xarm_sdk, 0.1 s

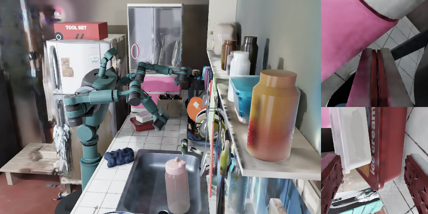R 354 65 220, -36 81 -46, 23 -40 -89, 38. L 524 501 392, -7 86 -51, 71 40 58, 0. Camera 593 -1711 972, -10 93 -34, 99 11 0
right.set_servo_cartesian([353.5, 65.4, 220.4, -117.1, -2.5, 25.3])
right.set_gripper_position(372)
left.set_servo_cartesian([524.5, 501.0, 391.6, 131.5, -39.8, 155.2])
left.set_gripper_position(0)

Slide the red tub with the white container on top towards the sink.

right.set_servo_cartesian([346.4, 85.6, 213.4, -113.0, -0.5, 27.7])
right.set_gripper_position(358)
left.set_servo_cartesian([521.5, 502.1, 391.5, 131.6, -40.1, 155.6])
